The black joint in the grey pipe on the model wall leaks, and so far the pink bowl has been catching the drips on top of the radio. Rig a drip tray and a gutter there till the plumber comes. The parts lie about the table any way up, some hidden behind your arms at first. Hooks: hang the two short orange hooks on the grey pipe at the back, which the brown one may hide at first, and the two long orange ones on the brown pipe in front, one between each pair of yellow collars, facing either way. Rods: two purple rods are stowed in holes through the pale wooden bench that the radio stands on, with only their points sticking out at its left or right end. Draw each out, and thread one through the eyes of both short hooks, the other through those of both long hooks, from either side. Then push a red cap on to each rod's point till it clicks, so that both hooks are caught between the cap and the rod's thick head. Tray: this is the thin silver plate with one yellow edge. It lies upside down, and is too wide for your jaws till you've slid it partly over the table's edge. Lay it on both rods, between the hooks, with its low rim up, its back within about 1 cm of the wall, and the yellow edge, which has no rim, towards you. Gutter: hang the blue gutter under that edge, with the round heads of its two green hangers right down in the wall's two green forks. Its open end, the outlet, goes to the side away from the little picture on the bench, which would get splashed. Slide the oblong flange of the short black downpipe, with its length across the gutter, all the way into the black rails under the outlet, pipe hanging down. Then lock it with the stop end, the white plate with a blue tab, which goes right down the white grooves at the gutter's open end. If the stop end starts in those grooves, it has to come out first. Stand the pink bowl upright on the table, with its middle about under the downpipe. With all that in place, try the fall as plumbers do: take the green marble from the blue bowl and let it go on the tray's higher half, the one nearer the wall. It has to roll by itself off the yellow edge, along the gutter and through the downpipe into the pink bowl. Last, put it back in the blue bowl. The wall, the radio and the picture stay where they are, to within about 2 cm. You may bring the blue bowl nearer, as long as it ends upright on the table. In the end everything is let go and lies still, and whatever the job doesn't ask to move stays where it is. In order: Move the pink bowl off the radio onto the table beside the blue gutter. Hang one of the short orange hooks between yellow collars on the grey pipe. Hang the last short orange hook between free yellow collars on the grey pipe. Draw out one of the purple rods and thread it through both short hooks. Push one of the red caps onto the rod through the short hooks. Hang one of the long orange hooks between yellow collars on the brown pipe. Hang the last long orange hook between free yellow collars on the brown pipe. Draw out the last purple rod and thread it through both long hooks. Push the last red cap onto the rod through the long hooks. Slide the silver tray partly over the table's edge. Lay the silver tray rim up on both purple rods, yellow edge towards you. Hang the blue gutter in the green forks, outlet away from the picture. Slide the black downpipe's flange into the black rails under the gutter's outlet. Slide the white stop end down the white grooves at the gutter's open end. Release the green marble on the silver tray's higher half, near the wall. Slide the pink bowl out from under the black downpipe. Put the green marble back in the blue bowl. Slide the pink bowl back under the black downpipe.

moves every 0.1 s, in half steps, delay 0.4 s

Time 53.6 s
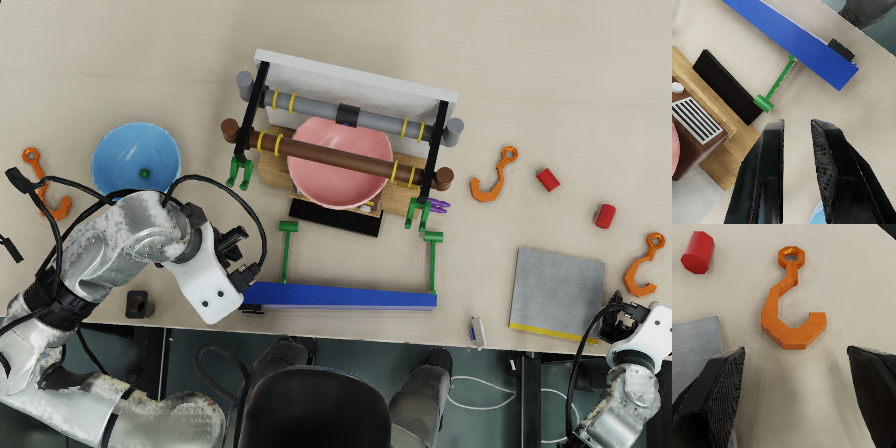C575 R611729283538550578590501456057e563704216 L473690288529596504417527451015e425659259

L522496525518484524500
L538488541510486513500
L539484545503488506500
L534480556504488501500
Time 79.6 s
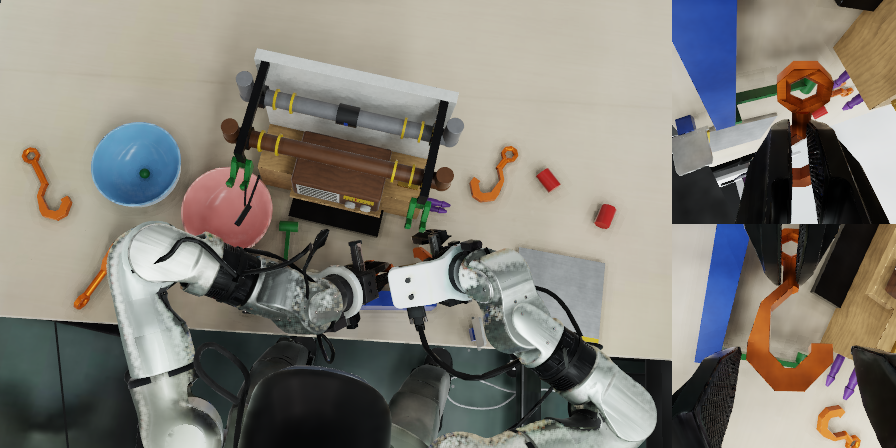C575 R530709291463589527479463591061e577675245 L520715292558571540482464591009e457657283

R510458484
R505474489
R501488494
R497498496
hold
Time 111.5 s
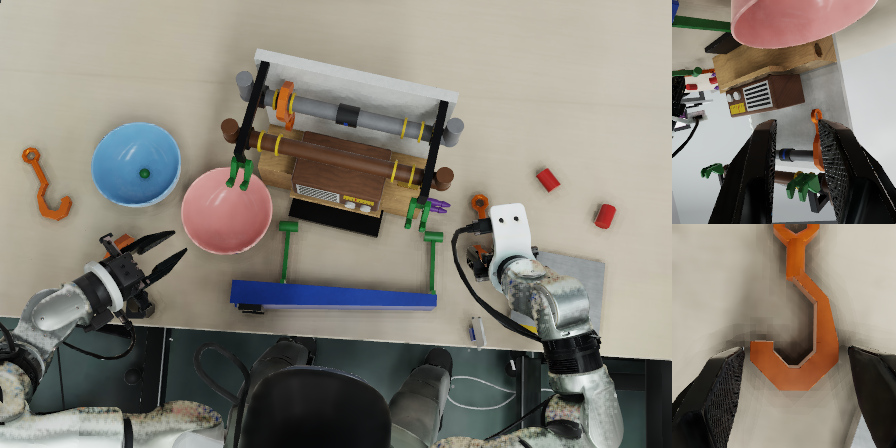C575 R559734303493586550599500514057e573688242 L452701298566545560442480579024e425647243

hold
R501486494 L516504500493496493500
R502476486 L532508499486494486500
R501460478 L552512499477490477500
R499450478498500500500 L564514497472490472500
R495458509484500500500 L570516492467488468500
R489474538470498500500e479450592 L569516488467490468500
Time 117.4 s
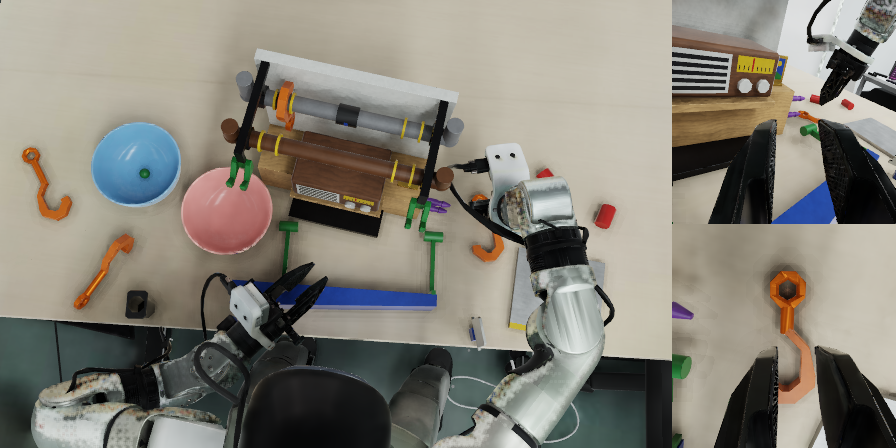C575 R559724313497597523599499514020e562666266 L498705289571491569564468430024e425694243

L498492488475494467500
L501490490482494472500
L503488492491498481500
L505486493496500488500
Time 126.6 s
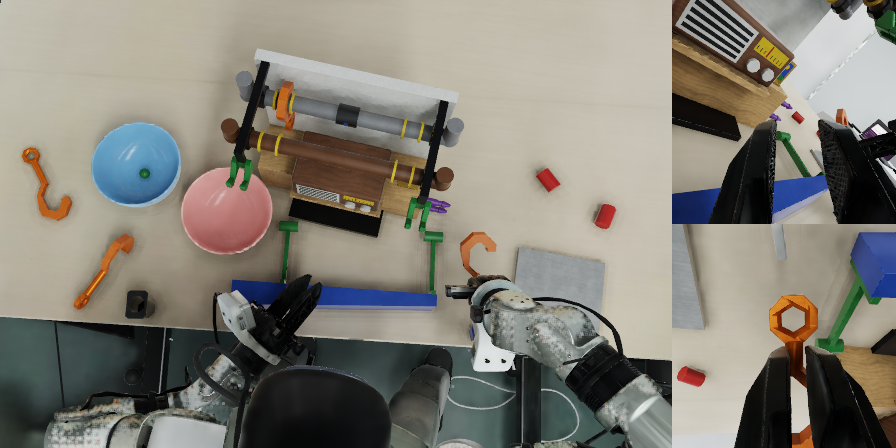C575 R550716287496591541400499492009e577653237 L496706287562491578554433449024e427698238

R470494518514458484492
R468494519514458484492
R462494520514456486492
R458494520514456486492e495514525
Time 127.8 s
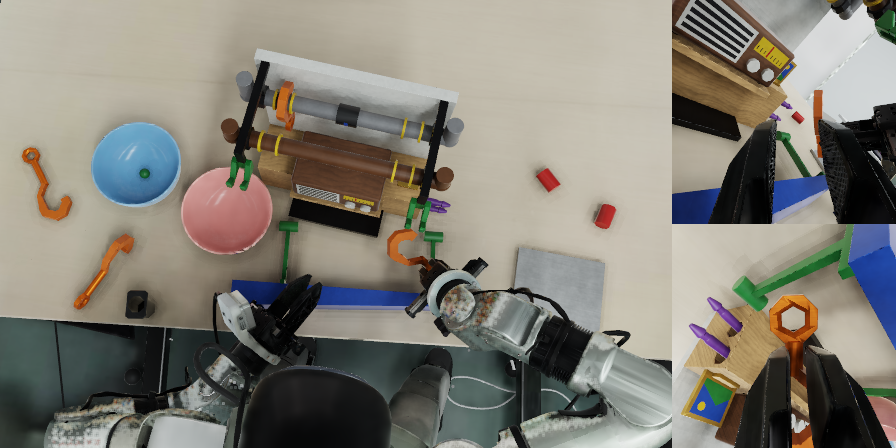C575 R531716294481584551438531427009e573655250 L496706287562491578554433449024e427698238

R466494505508480499492
R466496503506478499492
R474494504506482499492
R476494503506486499492
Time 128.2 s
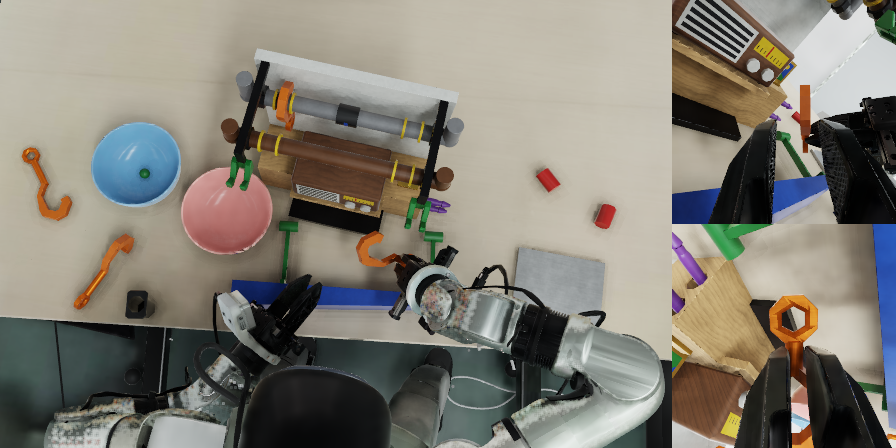C575 R523716295474582551455536419009e571656255 L496706287562491578554433449024e427698238

R484494504506492499492
R486496502504492499492
R484496502504490499492
R482498503504488499492
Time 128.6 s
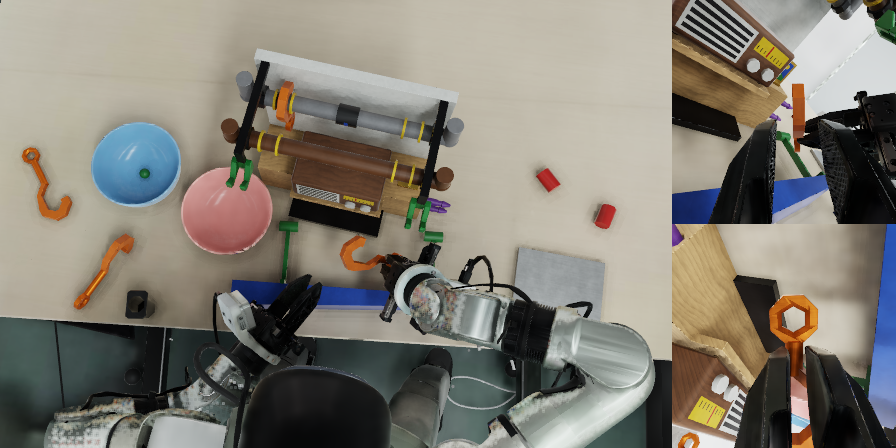C575 R518716295469581550465539415009e569657258 L496706287562491578554433449024e427698238

R482496503504490499492
R488496504504494499492
R492494503
R499496504
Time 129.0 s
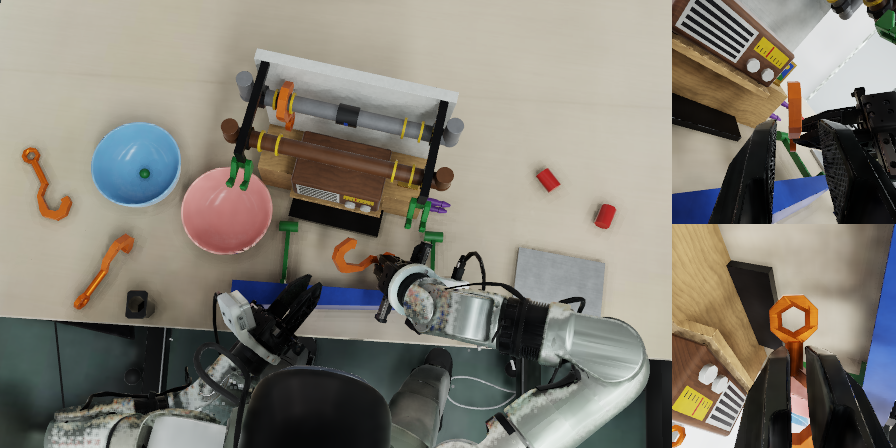C575 R516716295467581549470540413009e568657259 L496706287562491578554433449024e427698238

R499496504
R499496504
R496496503
R496496503
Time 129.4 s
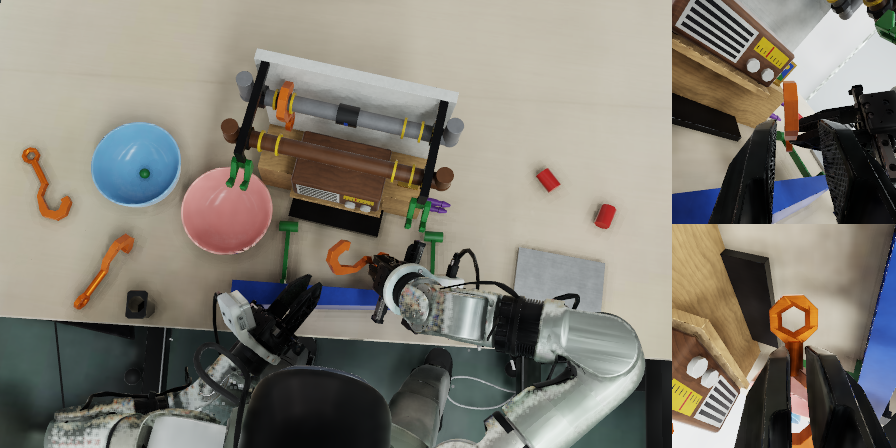C575 R515716295466581548472541413009e567657260 L496706287562491578554433449024e427698238

R498496502
R498496502
hold
hold
hold
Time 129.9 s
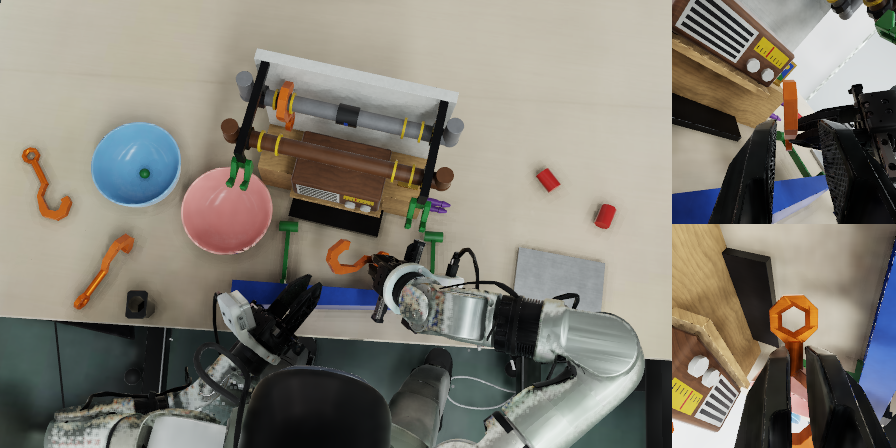C575 R514716295466580549473541413009e567657260 L496706287562491578554433449024e427698238

hold
L508498513500498498500
L516498524501496496500
L514500524
L509504523
L509502521
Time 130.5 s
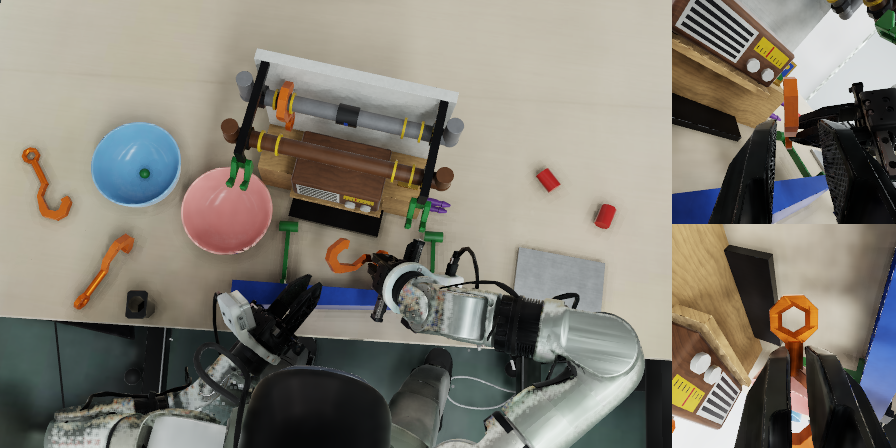C575 R514715295466580549473542413009e567657260 L496705287562490578553433449024e428699238

L511502521498498500500
L508502517
L508500515
L508498517
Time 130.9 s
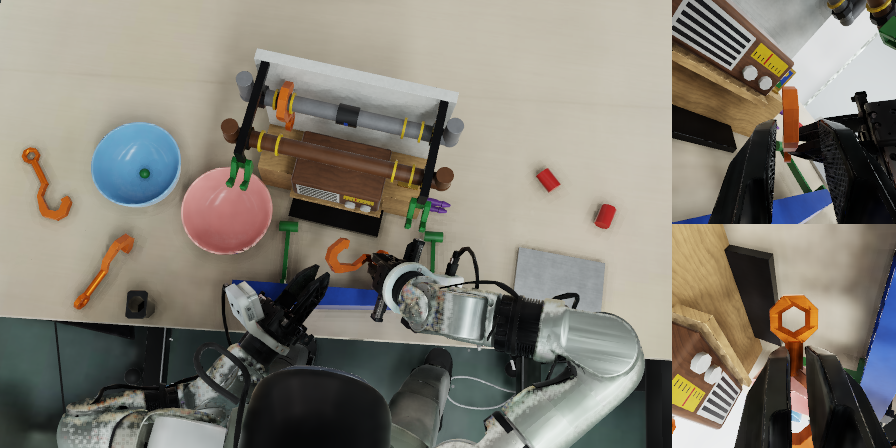C575 R514715295466580549473542413009e567657260 L499705291561488579553432449024e430701240

L508498517
L504500514
L501500508
L499500506
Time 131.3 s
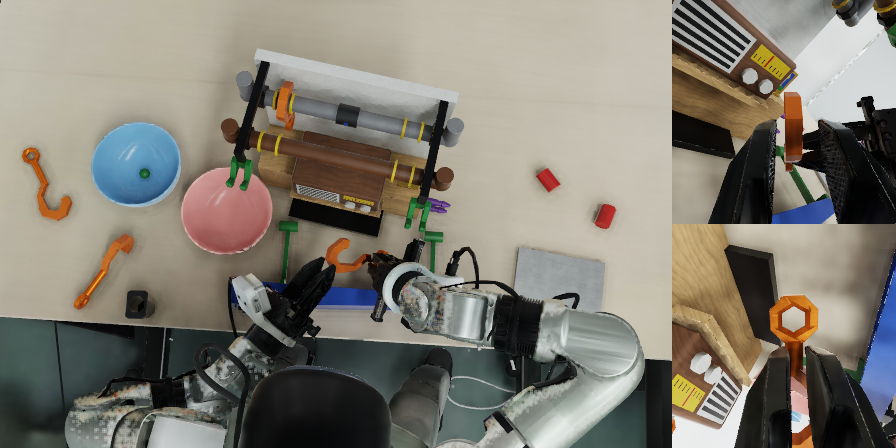C575 R514715295466580549473542413009e567657260 L501705293561489579553432450024e432703242

L499498504502498500476
L501498504502498500476
L501496504502498498490
L500494502502500500491
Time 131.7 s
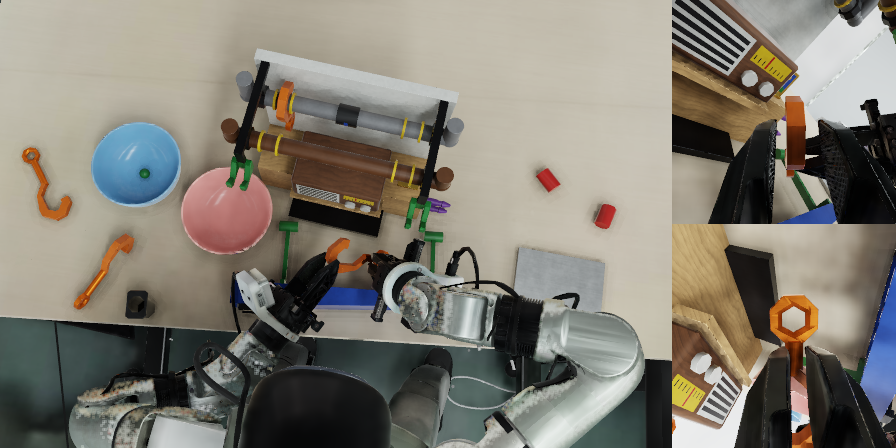C575 R514715295466580549473542413009e567657260 L501705294561490579553432450024e432703243

L500494502502500500491
L500496500502500500491
hold
hold
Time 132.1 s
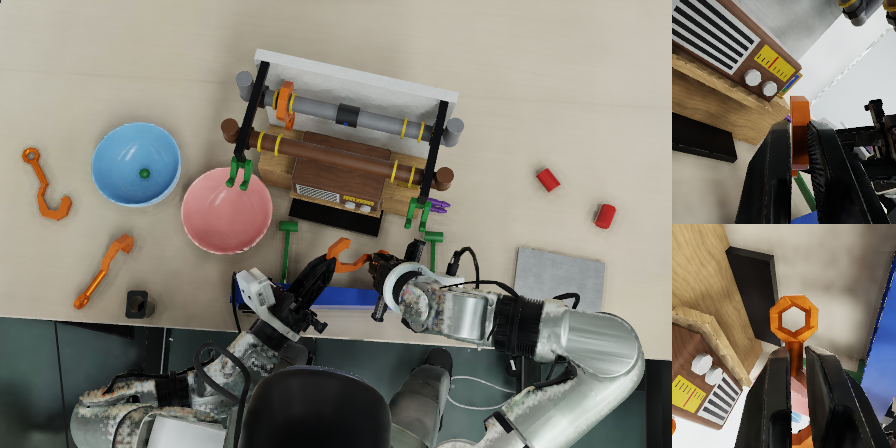C575 R515715295466580549473542413009e567657260 L501706295560490580554431451010e433703243

hold
hold
R500502498500500500516
R500502498500500500516
R500502500500500500512
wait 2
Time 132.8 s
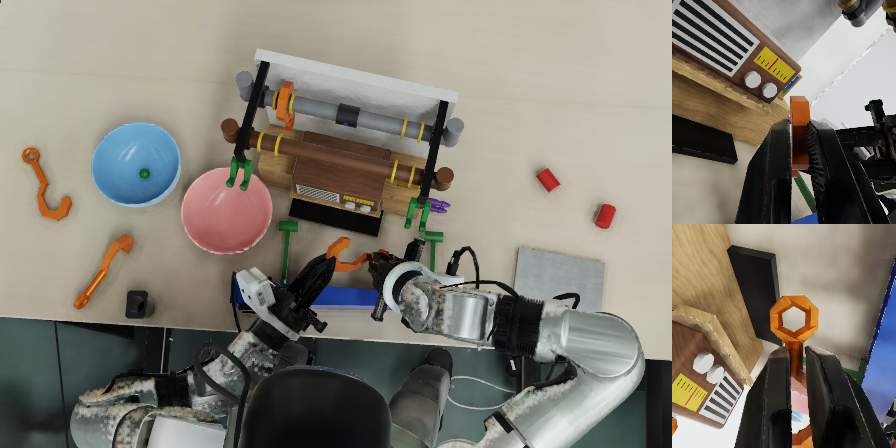C575 R514715296466580550472542414012e567657260 L501705295560489579554432450010e433703243

hold
hold
R509484491
R516468482
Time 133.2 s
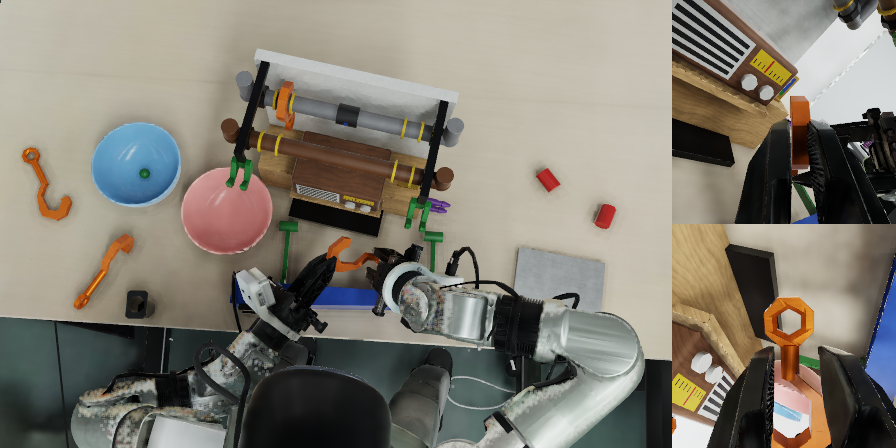C575 R514715295465580549472542413024e568656259 L501705295560488579553432450010e433703243

R517462475
R510466474
R505480481
R501490490
R499498496
hold
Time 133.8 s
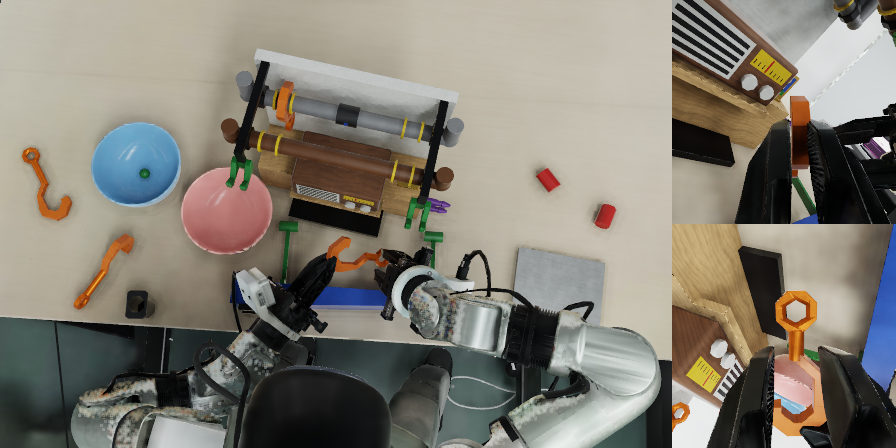C575 R517710293466579551472543414024e570654256 L501705295560489579553432450010e433703243

hold
hold
hold
hold
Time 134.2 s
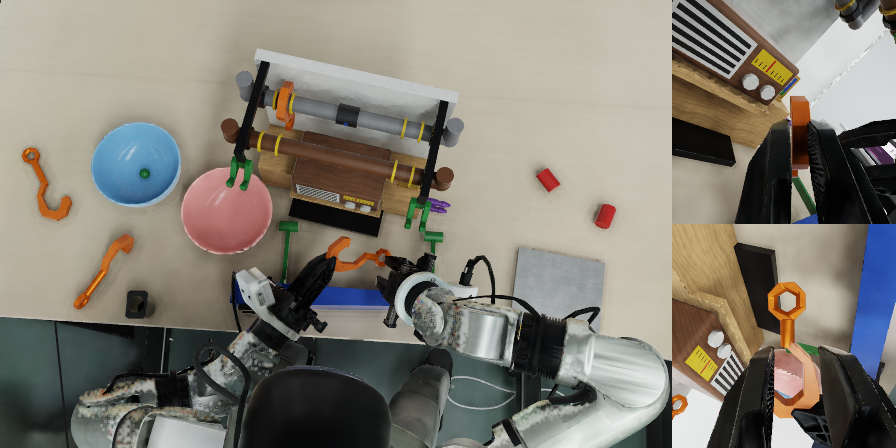C575 R517709291466580550473542414024e571653253 L501705295560489579554432450010e433703243

hold
R502498502499506508500
R505498503500512514500
R505500505495520525500
R505502507494524531500
R508502511493530535500
R506500513493530535500
R506500513491530536500
R508500515491530536500
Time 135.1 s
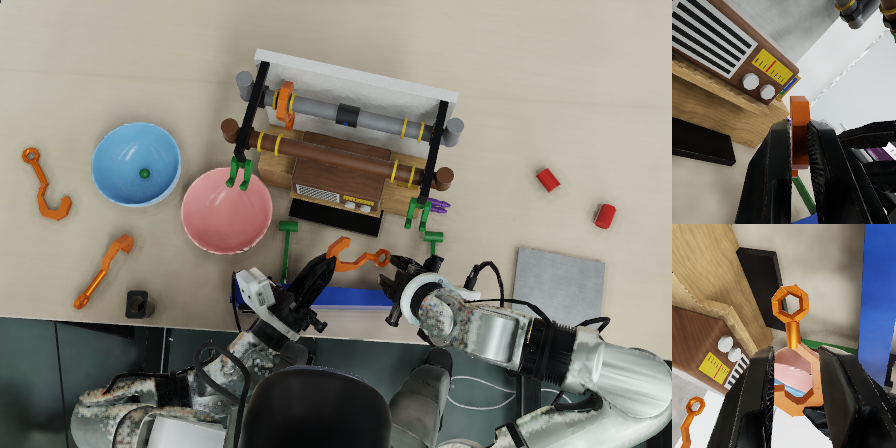C575 R519709292462577552459536416024e573654250 L501705295560489579554432450010e433703243

R510502515491532536500
R510502513491532536500
R512502512491532536500
R512502512491532536500
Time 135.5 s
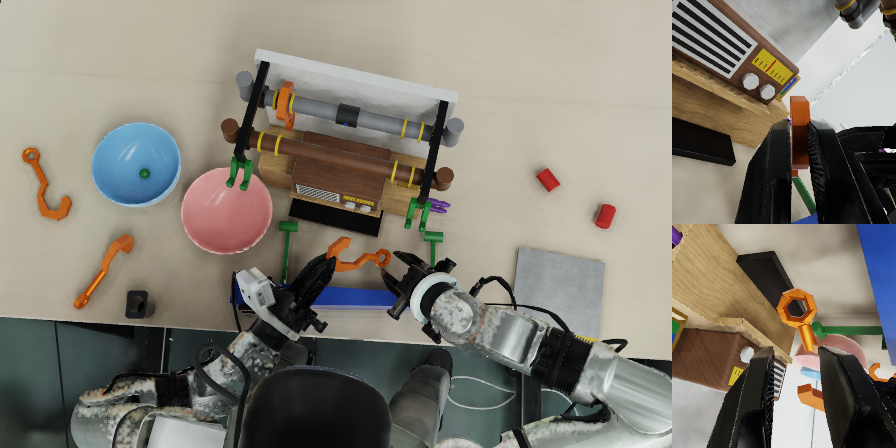C575 R520709294456571556438521425024e576657246 L501705295560489579554432450010e433703243

R512502512491532536500
R512504512491532534500
R514504512491532534500
R514504512491534534500
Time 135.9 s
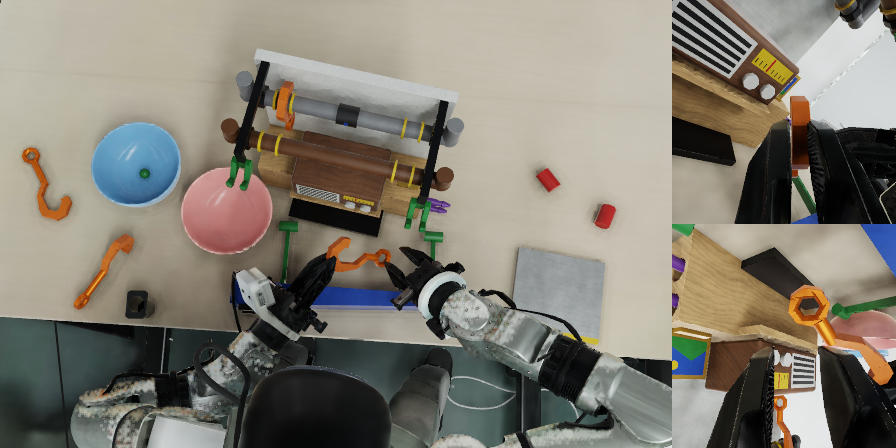C575 R522710296453564561422502438024e577659243 L501705295560489579554432450010e433703243

R514504510491534536500
R514504510491532536500
R514504510491530536500
R512504510491530534500
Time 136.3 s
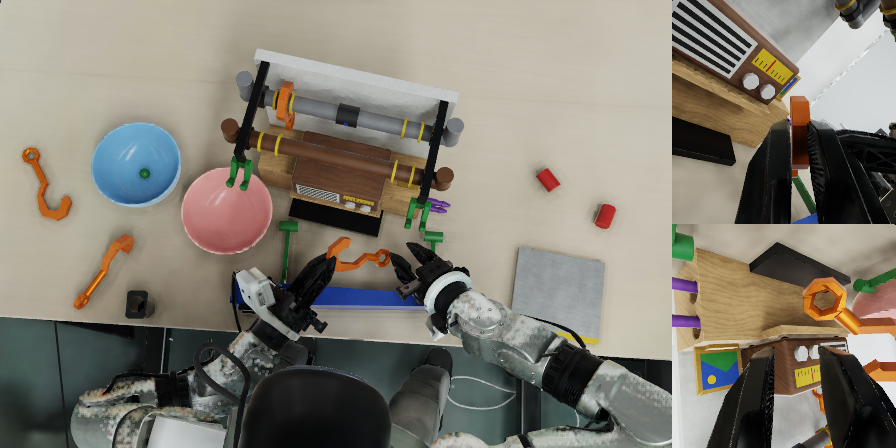C575 R525711298454559567413483454024e578662242 L501705295560489579554432450010e433703243

R514506510491532534500
R514506510491532534500
R516506510489534536500
R514504510491532536500
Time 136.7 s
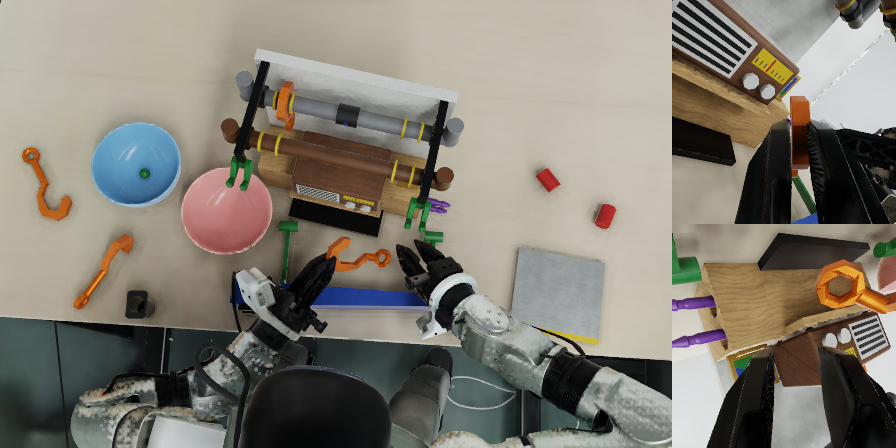C575 R527711300456553572411463473024e578664241 L501705295560489579554432450010e433703243

R514502510491532536500e501528494 L505480493505506495491
R512502510491532536500e501530494 L508460487511514490491
R510498511493530533500 L515434480518524487491
R510494513494528531500 L521420477523528489491
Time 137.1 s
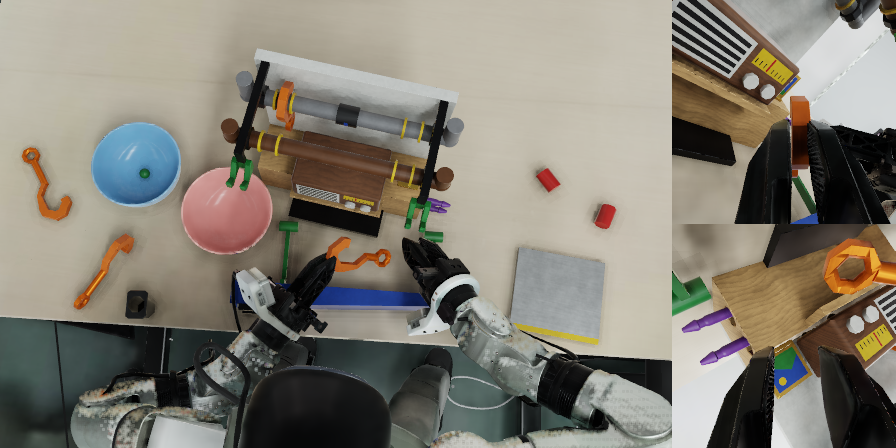C575 R530713302460549578417444493024e578668241 L501705295560489579554432450010e432703243

R509498507495520523500 L518436481519522491491
R507500505495522523500 L521436481521520495491
R507502505494524527500 L523430480526522496491
R505502503495518521500 L518440485522518499491
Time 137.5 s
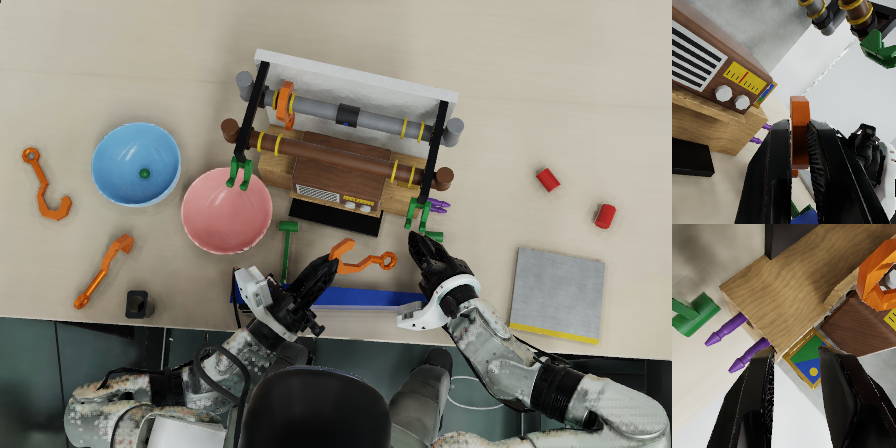C575 R532714304466546582430429511024e578672240 L503696292567479571545435439010e431701245

R509500505495520523500 L520440485524518501491
R509502505494524527500 L524432486529520504491
R507502503493518521500 L519446489525514503491
R507500505493520523500 L517446492525512506491
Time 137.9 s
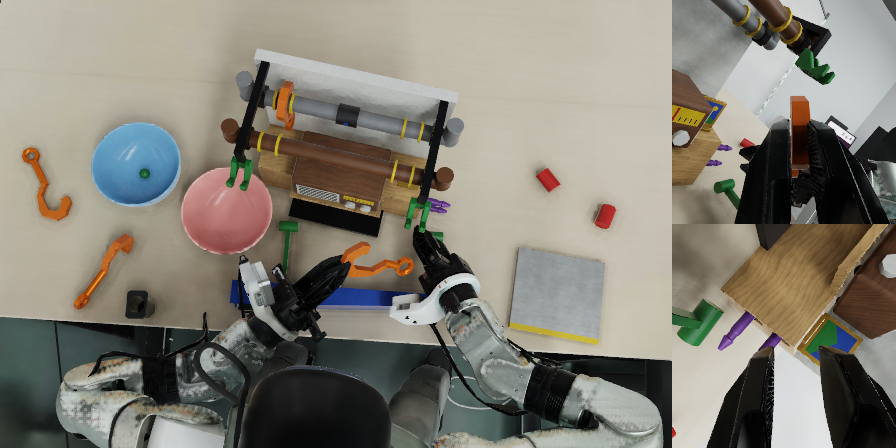C575 R534715305471545584443421522024e578675241 L507686289575470559535443426010e430697250

R509502505494524527500 L521436493532510510491
R511504507493530533500 L526418496540510512491e506468544
R513502508493530533500 L524418501538504513491e510468543
R509498505495520523500 L515446504525500508491
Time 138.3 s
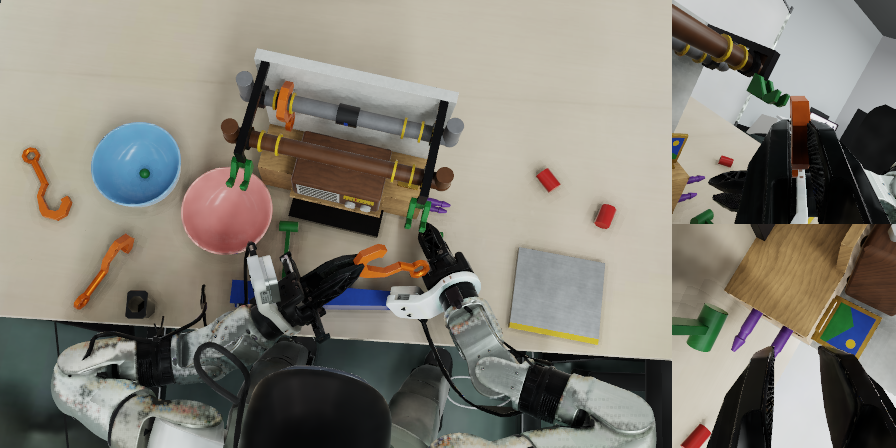C575 R535715306475545586456416531024e577678241 L511677287581465546529456415010e429693256

R509500505495520521500 L509442509523496507491
R507500505495522523500e491530495 L508434517525492506491
R505502503495520521500e491530493 L506436515525494505491
R509498505497518519500 L501438522519490503491
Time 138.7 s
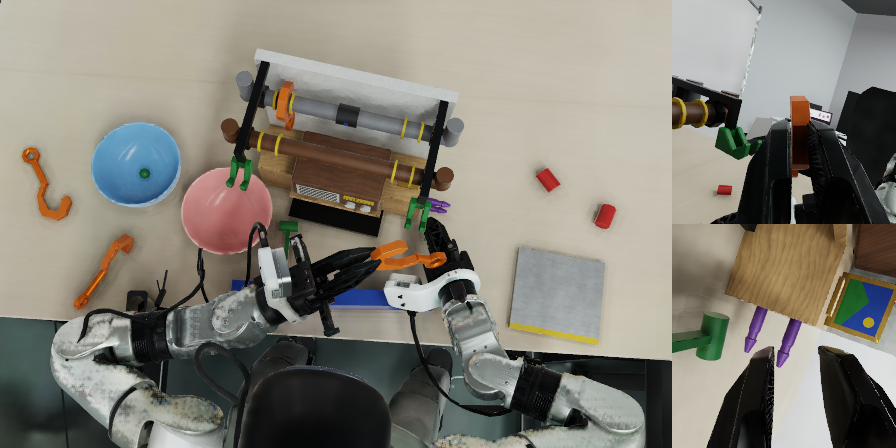C575 R537716308482545587478411541024e576682241 L515664286586462533527478406010e430688263

R511496507497518519500 L497430535517486504491
R511502505495520523500 L495416537519484503491
R509500505495518519500 L490428554505482503491
R507500503496514515500 L484440569493480505491
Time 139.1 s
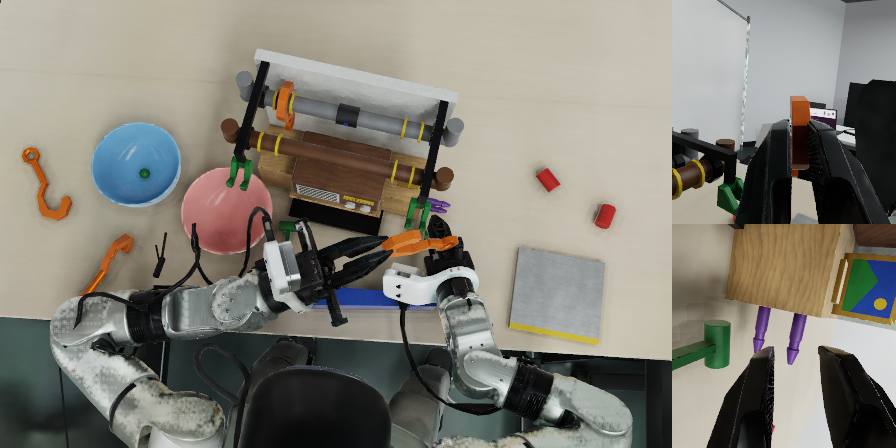C575 R538717309487546588494411545024e575686241 L517655288587462531530492405010e432681268

R504500501497510510500 L482450573486482504491
R502498500499506506500 L481476579479484505491
L480500584471484506491
L481504565477488505491
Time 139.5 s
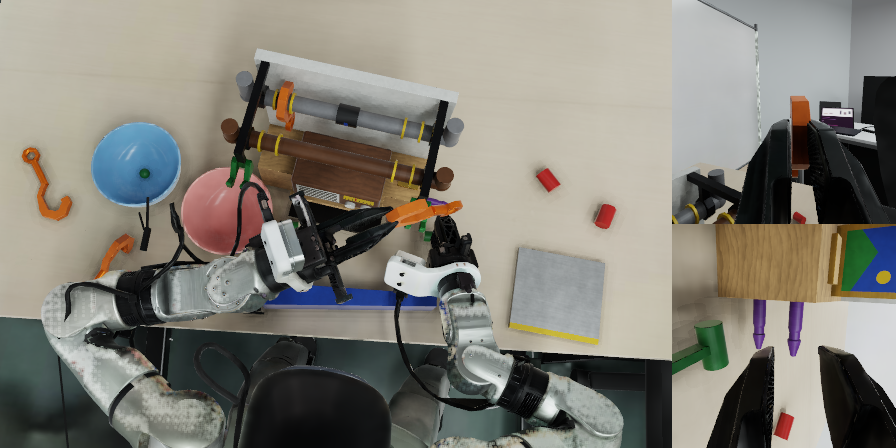C575 R539717310491548587509413548024e573689241 L517644294586464535537499407010e433674271

R496498499 L482514559477488505491e505504505
R496498499 L481524561475488508491e507510507
R498498498 L483528551475490508491
L487526536479492509491
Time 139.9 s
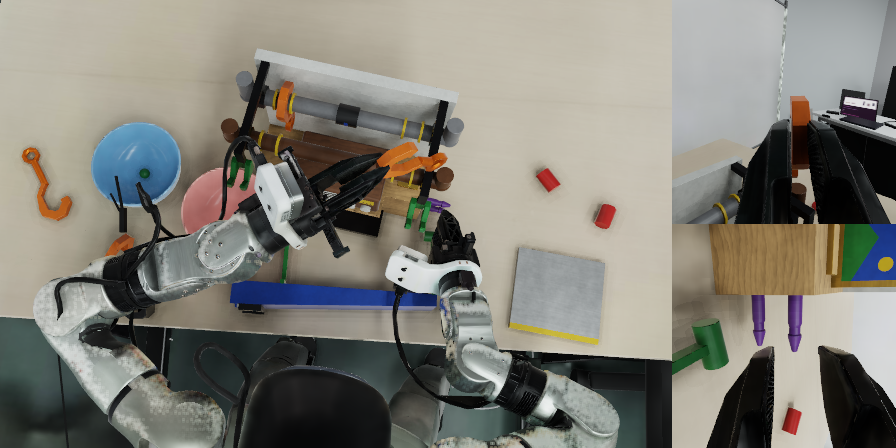C575 R540717310493548587513414549024e573690241 L514644307585475547546488412010e433670272

L497530521484494512491
L503536518486492516491
L509534519486492516491e518508516
L515528522486494514491e527510522
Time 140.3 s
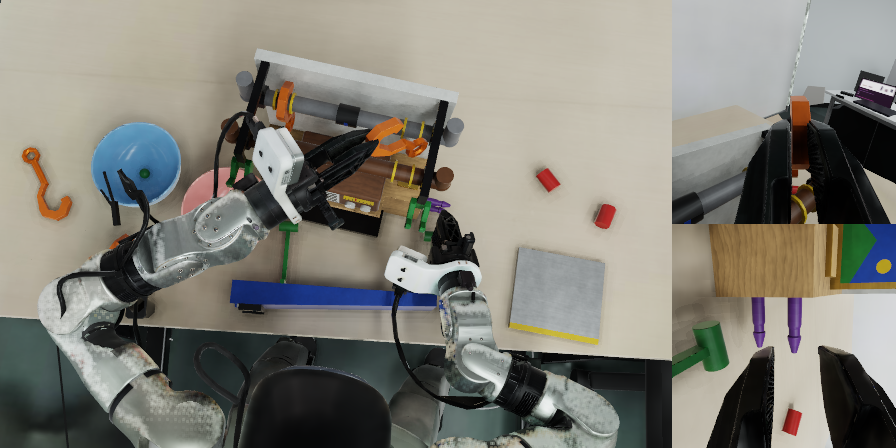C575 R540717310492548587513414549024e573690241 L513652315584490554551479417010e434671273

L520518523488492512491
L519518521488490514491
L515510518489490510491
L512502514491490505491
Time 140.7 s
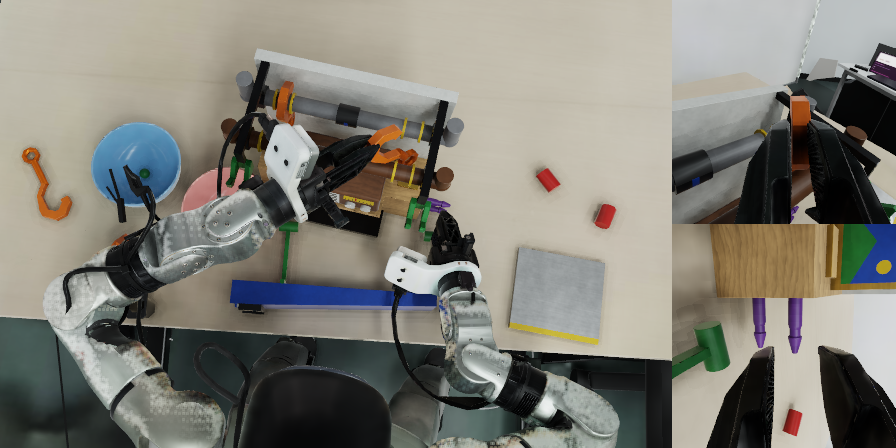C575 R540717310492548587513414549024e573690241 L515661318582505557556476421010e436671274

L514500512493490505491e531510518
Re497508494 L514498512492492503491e535514517
Re497510494 L508488513496492503491
L504486514498492502491
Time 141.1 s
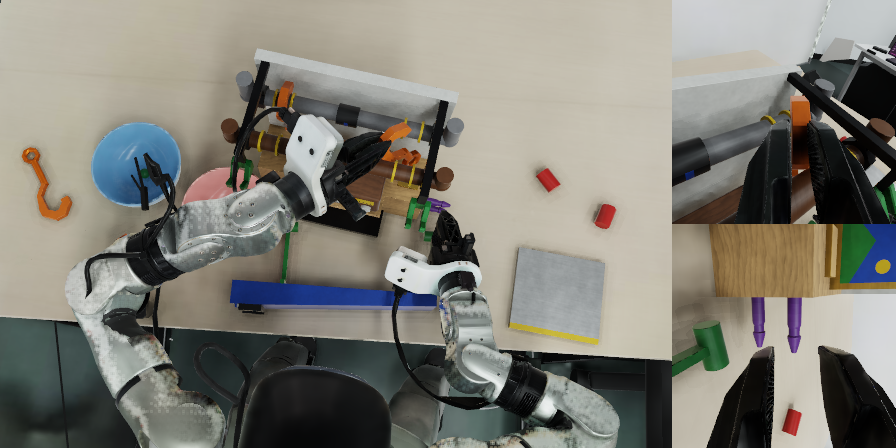C575 R540717310492548587513414549024e573690241 L518666320578516560562476426010e441672278

L508484513498490500491
L512486512496492501491e532506514
L509486509496494501491e532510512
L501480508
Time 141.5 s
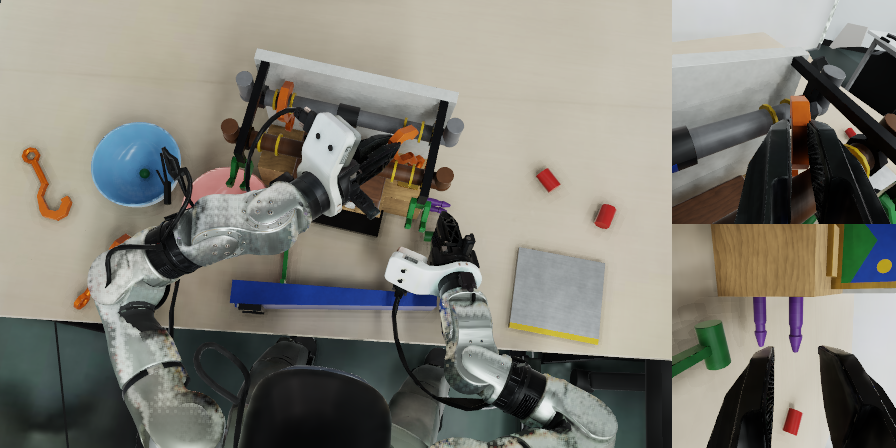C575 R540717310492548587513413548024e573691240 L520669322574523563567475430010e446674280

L493478511504494497491
L497478507505496495491
L499478506503498495491
L499478504503498495491
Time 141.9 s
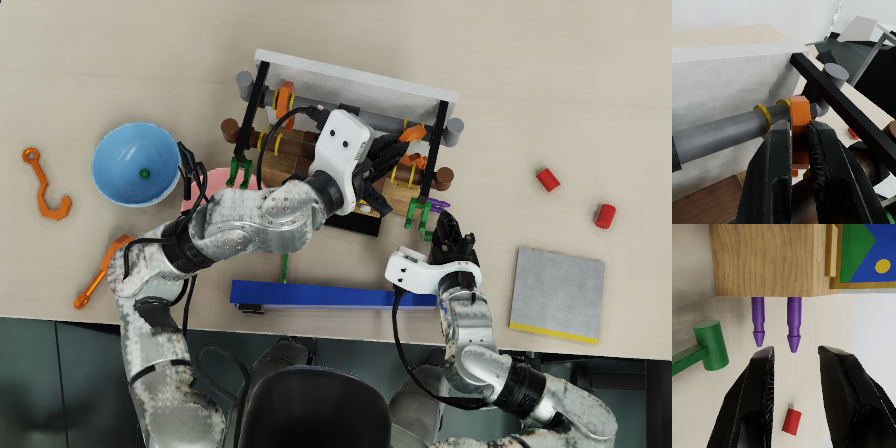C575 R540717310492548587513413548024e572691240 L522670322572528563569474432010e450675282

L499482504
L500488502
L500492500
hold
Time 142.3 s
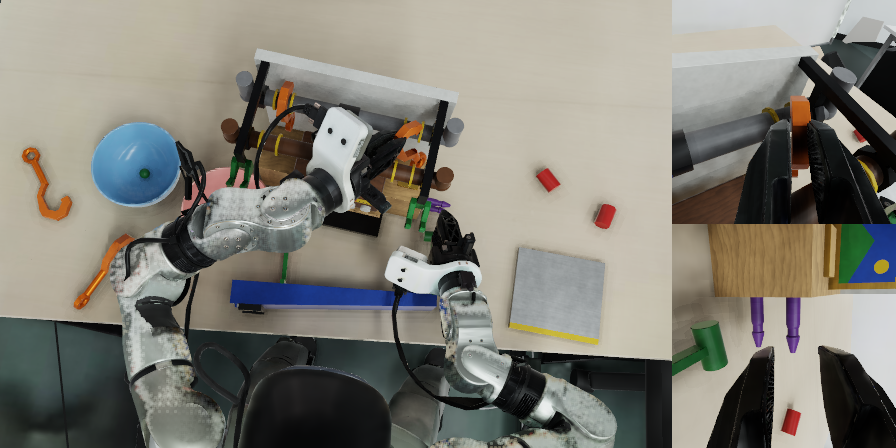C575 R540717310492548587513413548024e572691240 L522669323571526565570475433010e450676282

hold
hold
L503502504498496502491
L505506507494492503491
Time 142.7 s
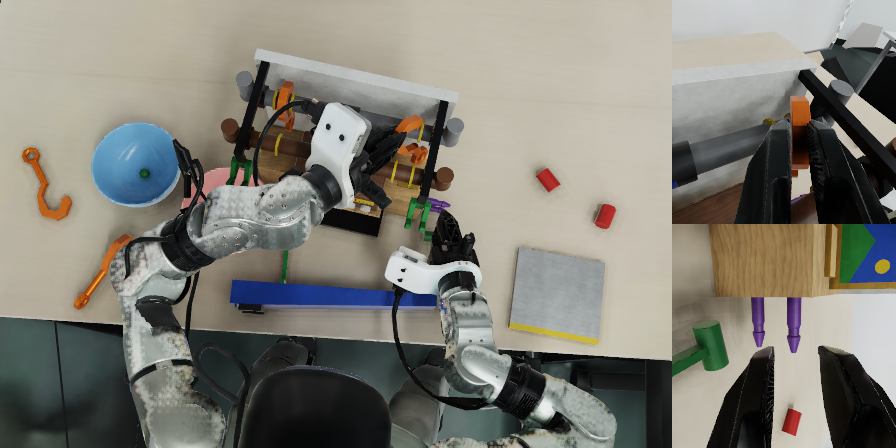C575 R540717310492548587513414549024e572691240 L522667323571525565570475433010e451675282

L509510509491488505491
L508512511491486505491e536510509
L508512511491488505491e537514507
L502510514493488507491
L495510519495486509491
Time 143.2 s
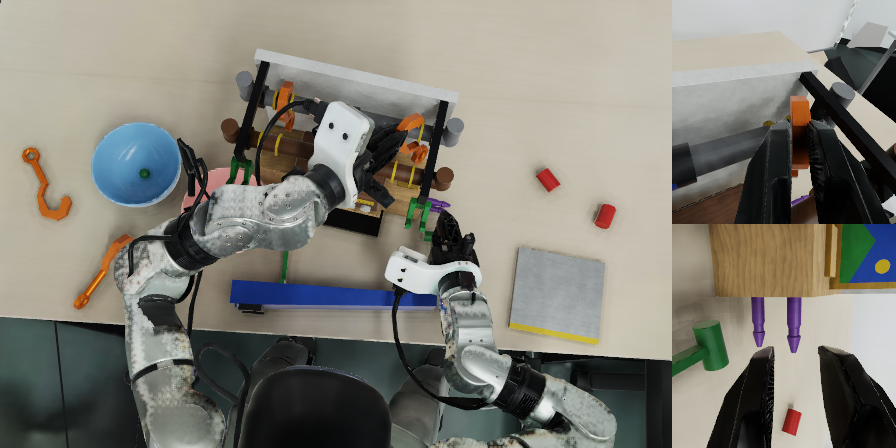C575 R540717310492548587513414549024e572691240 L522667324568528568573475436010e453675283

L500508512495488509491
L503510508493490511491e533506503
L503512506493492511491e537508503
L501508506495492509491
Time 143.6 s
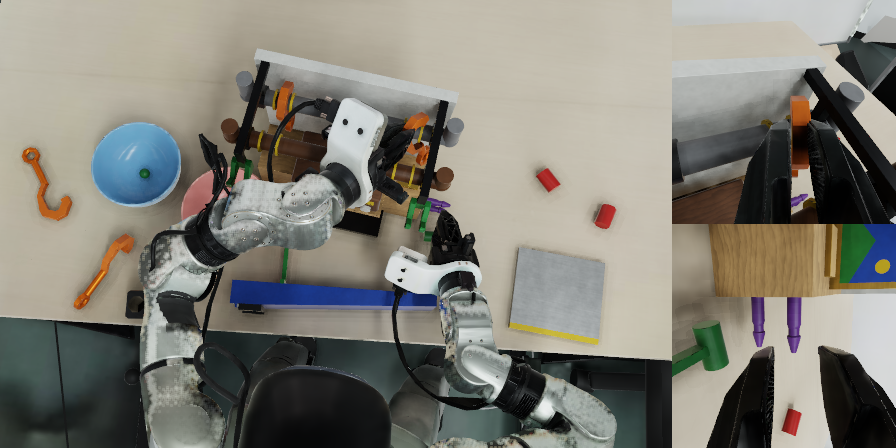C575 R540717310492548587513414549024e572691240 L524669325563533570578474443010e459676284

L492508511499488508491
L499506504499492508491
L500506502501492506491e526512498
L500508502501492506491e530516496
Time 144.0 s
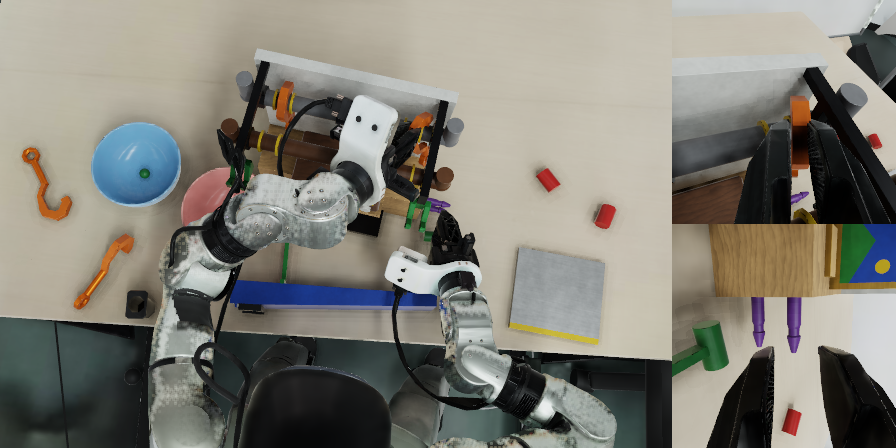C575 R540717310492548587513414549024e572691240 L525670326558539572582476447010e463676284

L500506502503492506491
L493508505503490508491
L498508502501492506491
L500508500501492506491
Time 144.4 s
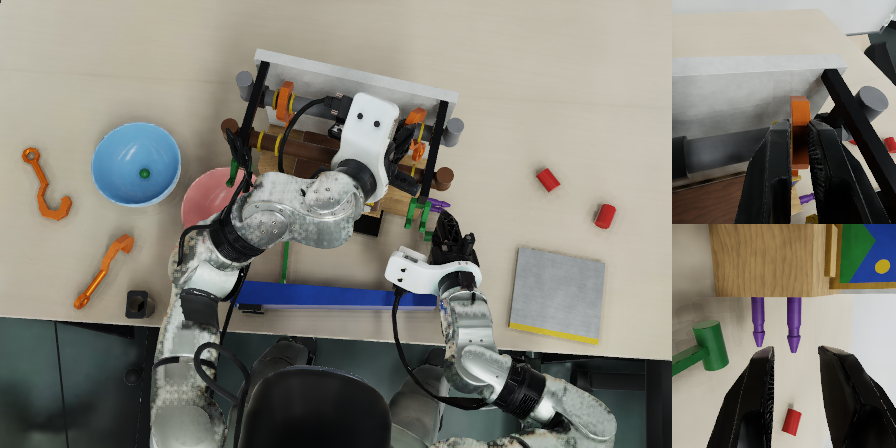C575 R540717310492548587513414549024e572691240 L526670326554540574584478451010e466677284

L502508500501492506491e521512495
L502508500503492506491e523512495
L502506500503494506491
L500506500503496506491
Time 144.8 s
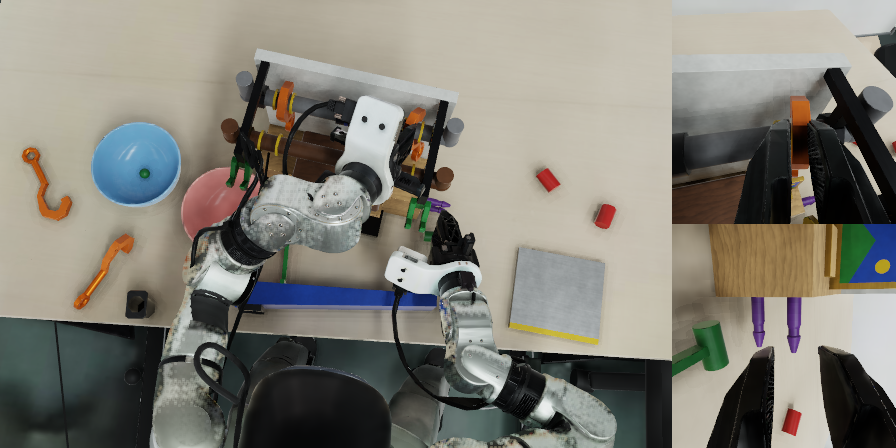C575 R540717310492548587513414549024e572691240 L524671327549541577587481455010e470678284

L500504500
L502504500501500504514
L502504498501502504506
L504504497
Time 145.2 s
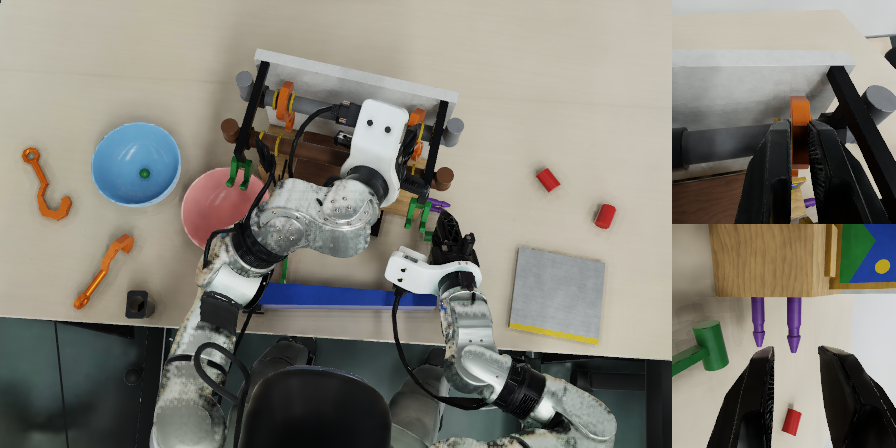C575 R540717310492548587513414549024e572691240 L525672327545542579589483459010e472679283

L504504497
hold
hold
hold
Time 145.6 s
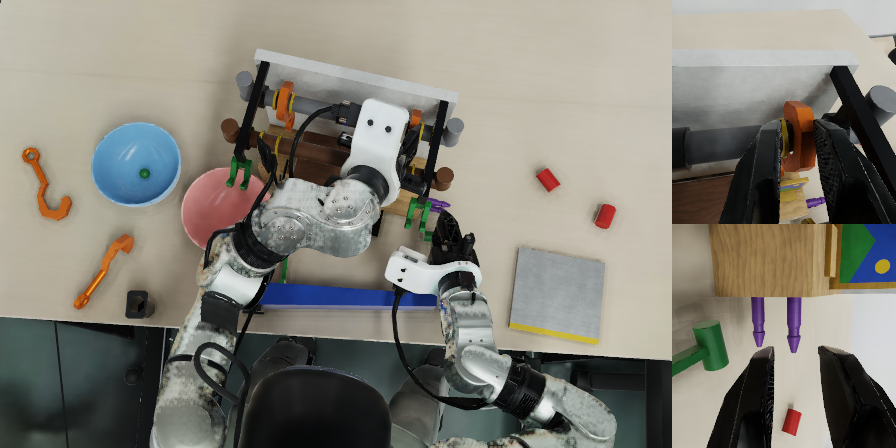C575 R540717310492548587513414549024e572691240 L525672327544542579590484459016e472679283

hold
hold
hold
hold
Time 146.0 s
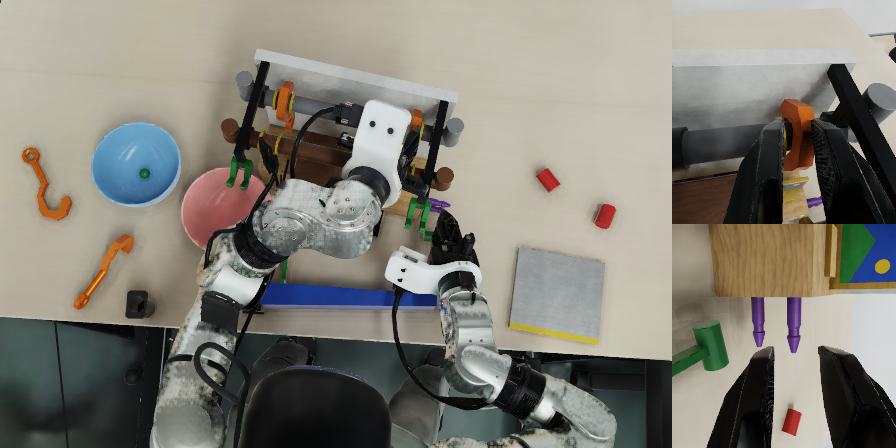C575 R540717310492548587513414549024e572691240 L525672327544542579590484458016e472679283

hold
hold
R500508516
R500514528
